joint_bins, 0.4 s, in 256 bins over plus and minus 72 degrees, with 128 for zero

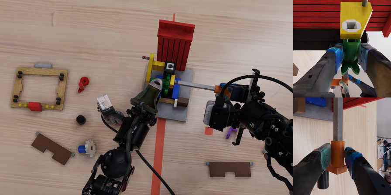R joints 22 48 -53 82 -15 13 -1, 349 -127 124, 64 46 -61, 71 -7 70, 16. L joints -2 7 9 51 -81 -37 7, 352 11 123, 93 -36 0, 0 0 100, 18. Camera 45 9 909, 33 3 -94, 9 -100 0

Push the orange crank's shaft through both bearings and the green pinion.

128 128 128 128 128 128 127 0 128 128 128 128 128 128 128 0
